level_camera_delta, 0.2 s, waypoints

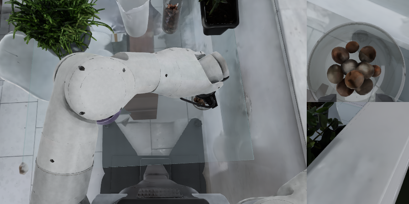R 514 446 404, -41 56 72, 87 -1 49, 79. L 190 735 198, 24 97 1, 41 -9 -91, 27. Camera 855, 0 97 22, 100 0 0

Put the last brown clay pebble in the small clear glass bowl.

R500500500500500500501 L491462500501500500499
